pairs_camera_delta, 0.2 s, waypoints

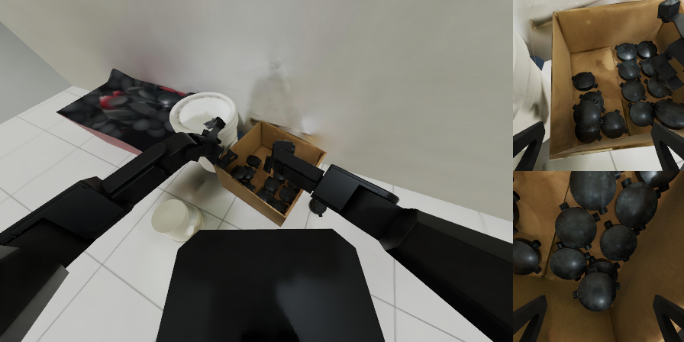R 111 12 643, 10 52 85, 96 17 -22, 98. L -112 -82 544, 51 -8 86, 70 62 -36, 99. Base. Camera 797, -1 -51 -86

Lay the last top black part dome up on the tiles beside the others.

R: position x=-19 y=+28 z=+20 rotation rx=-5.6 ry=+8.1 rz=+6.6 grip=+1 | L: position x=+0 y=+0 z=+0 grip=+1 | base forward=+0 left=+0 turn_left=+0.0
